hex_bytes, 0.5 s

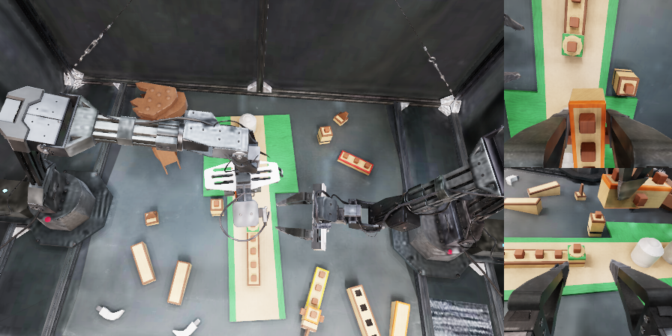R 79 784 254, -94 32 12, 8 -15 99, 47. L -15 724 293, -1 100 1, -99 -1 -13, 31. Camera 867, 1 90 44, 100 -1 0

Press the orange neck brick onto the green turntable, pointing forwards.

75679C7F589D8FF9AC3C288473792580D7F8884FFF
